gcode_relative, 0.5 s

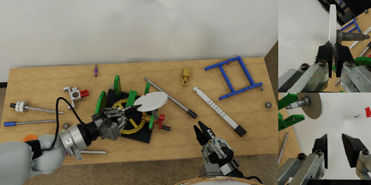R 341 -137 479, 90 44 0, 17 -34 92, 26. L 423 27 447, 44 -89 -9, -65 -25 -71, 8. Camera 129 45 1214, 41 -3 -91, -6 -100 0

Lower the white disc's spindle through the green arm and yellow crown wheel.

T1 G91 G1 X0.0 Y0.0 Z0.0 A0.0 B0.0 C0.0 S26.7
T2 G91 G1 X2.5 Y44.9 Z-42.6 A11.3 B-24.2 C3.4 S0.0
